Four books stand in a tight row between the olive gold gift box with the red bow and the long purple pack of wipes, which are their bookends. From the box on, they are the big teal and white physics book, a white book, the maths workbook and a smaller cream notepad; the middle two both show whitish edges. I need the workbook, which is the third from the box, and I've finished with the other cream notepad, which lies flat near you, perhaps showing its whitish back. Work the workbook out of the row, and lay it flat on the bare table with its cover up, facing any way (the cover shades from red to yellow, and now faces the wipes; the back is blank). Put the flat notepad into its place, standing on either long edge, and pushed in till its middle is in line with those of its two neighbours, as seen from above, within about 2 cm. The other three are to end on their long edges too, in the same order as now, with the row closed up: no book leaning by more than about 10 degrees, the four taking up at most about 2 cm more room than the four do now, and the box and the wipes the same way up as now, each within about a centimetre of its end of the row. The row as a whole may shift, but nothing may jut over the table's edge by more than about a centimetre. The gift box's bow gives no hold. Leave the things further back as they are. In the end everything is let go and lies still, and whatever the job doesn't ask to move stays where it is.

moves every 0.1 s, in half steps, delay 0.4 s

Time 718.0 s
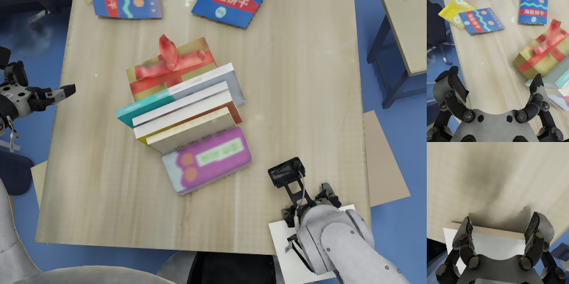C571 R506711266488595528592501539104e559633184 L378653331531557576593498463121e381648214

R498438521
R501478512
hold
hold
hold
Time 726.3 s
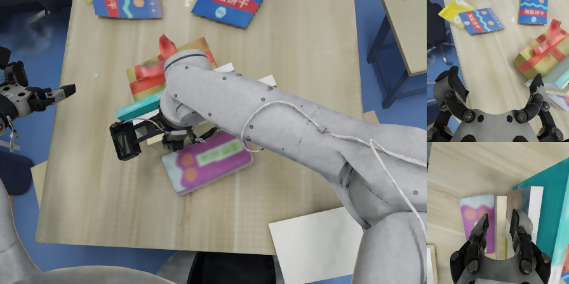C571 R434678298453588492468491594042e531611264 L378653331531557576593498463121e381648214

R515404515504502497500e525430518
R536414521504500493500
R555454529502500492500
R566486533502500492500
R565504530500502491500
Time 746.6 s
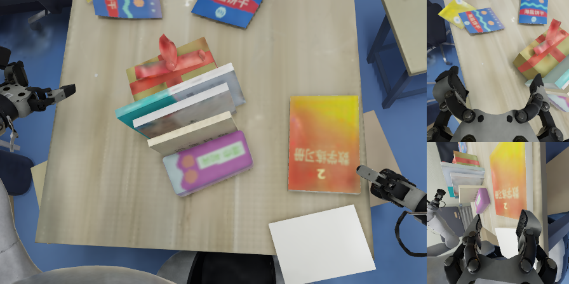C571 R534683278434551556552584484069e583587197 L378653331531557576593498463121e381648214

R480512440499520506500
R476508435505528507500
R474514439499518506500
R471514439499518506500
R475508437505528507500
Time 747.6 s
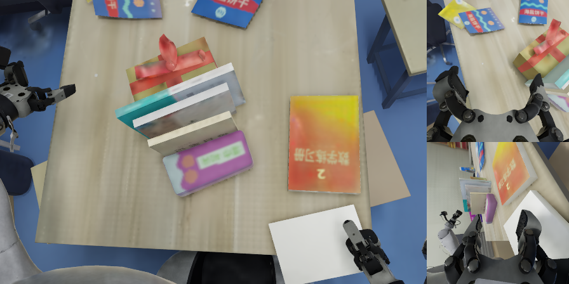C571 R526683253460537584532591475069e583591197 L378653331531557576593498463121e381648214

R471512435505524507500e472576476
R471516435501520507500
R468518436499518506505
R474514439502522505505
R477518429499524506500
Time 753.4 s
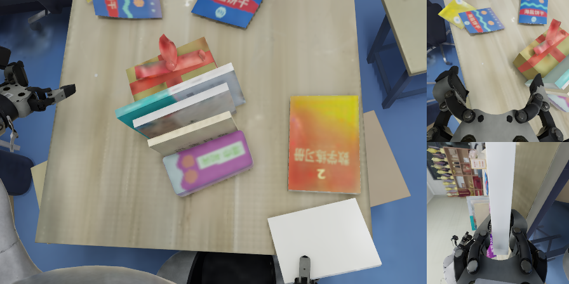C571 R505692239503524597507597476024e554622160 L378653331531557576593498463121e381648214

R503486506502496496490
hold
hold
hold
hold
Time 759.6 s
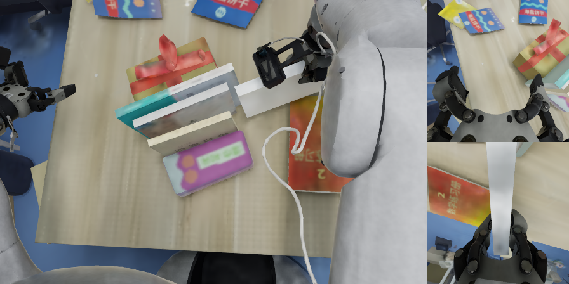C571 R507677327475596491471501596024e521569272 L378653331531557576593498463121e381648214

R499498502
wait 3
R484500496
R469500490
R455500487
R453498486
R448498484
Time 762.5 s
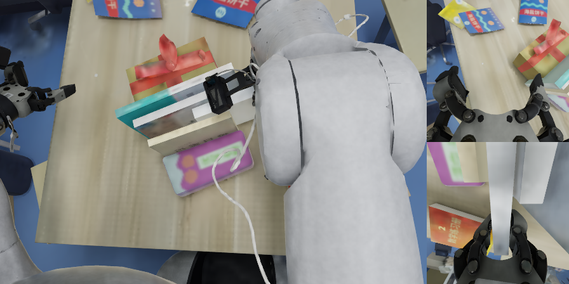C571 R482687320475596492471501596024e508570272 L378653331531557576593498463121e381648214

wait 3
R499502497500500500514
R499502497500500500510
R499500497500500500508
hold
hold
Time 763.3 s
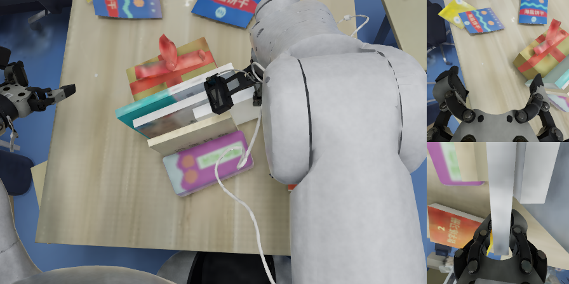C571 R482687320475596492471501596024e509571272 L378653331531557576593498463121e381648214

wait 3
R520500509500500500508
R542502515500500500508
R565506523498500499506
R571508524
R551508518
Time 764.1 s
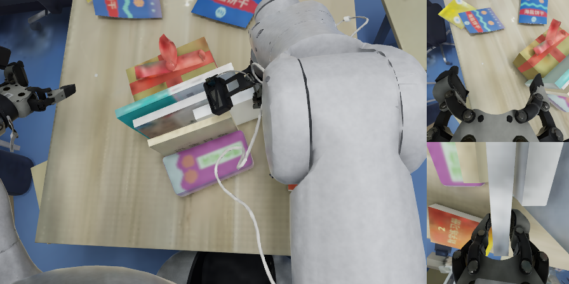C571 R482687320475596492471501596034e510571272 L378653331531557576593498463121e381648214

R551508516501498498500
R560508518
R554508517
R534508504
R522506493
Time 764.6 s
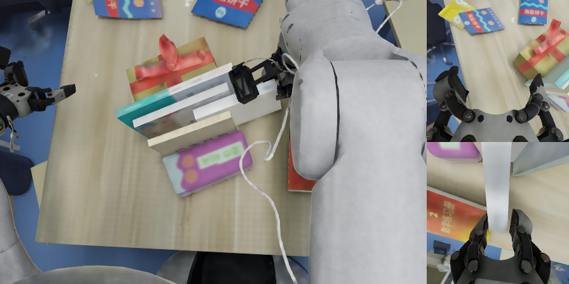C571 R495688325475596491470501595041e515576273 L378653331531557576593498463121e381648214

R518508471
R515506451
R489502456
R467500473
R445504480497498505500e472492501
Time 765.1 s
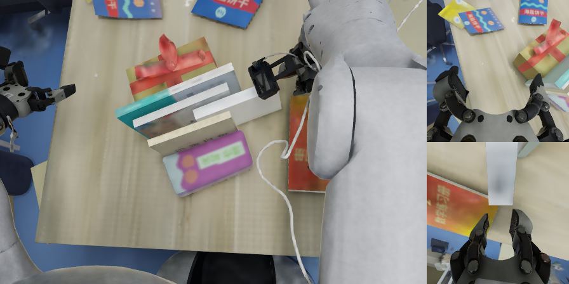C571 R504689326475597492469500595041e518579273 L378653331531557576593498463121e381648214

R437506478497498510500
R437510473496498512500
R437510473494500511500
R434510474493500512500
R434512472493498512500
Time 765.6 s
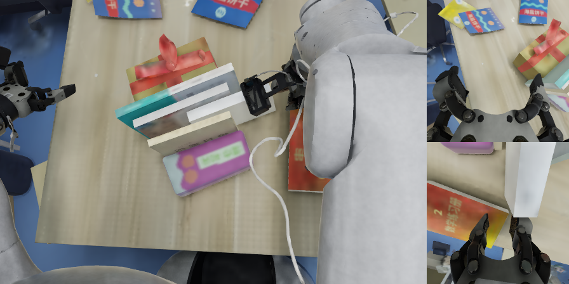C571 R497690319473596491469500595041e517573273 L378653331531557576593498463121e381648214

R432512471495498513500
R432512471495498513500
R453510477496500507500
R472506485
R507482499
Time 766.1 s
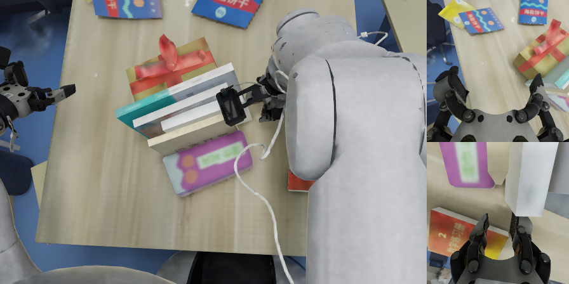C571 R482692313464592488469501595041e514574273 L378653331531557576593498463121e381648214

R531458510
R551434523501500498523
R559422522501500498523
R556414523500500500540
R556412523500502500528
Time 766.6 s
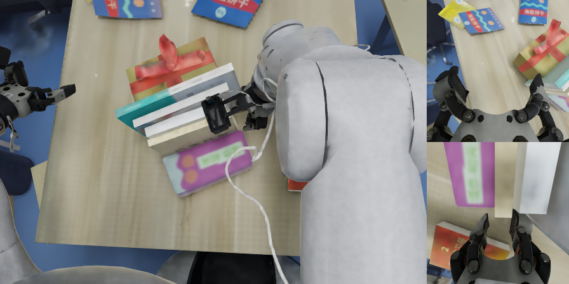C571 R475691310459590485469501595041e512573273 L378653331531557576593498463121e381648214

R535448516503502499516
R514482508
R505502496
R503502499
hold
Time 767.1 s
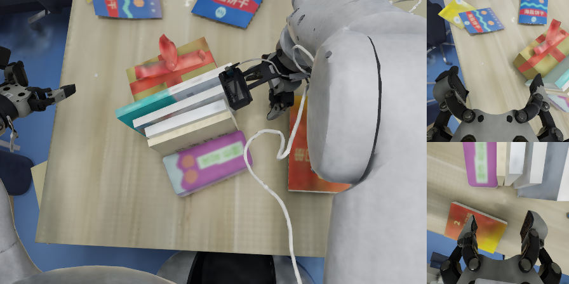C571 R488672315459590485469501595088e518561270 L378653331531557576593498463121e381648214

hold
hold
hold
hold
hold
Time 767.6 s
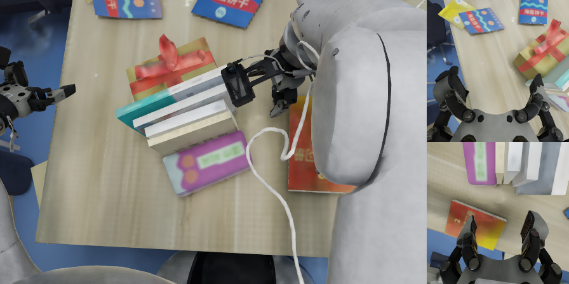C571 R488671315459590486469501595089e519560270 L378653331531557576593498463121e381648214

hold
hold
hold
hold
hold
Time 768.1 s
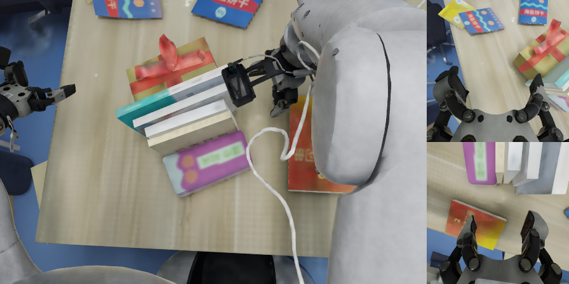C571 R489671315460590486469501595089e519560270 L378653331531557576593498463121e381648214

hold
hold
hold
hold
hold
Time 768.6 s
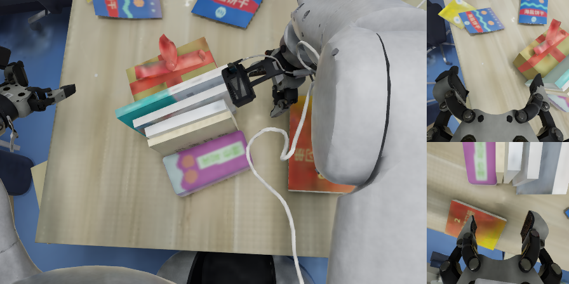C571 R489671315460590486469501595089e519560270 L378653331531557576593498463121e381648214

done
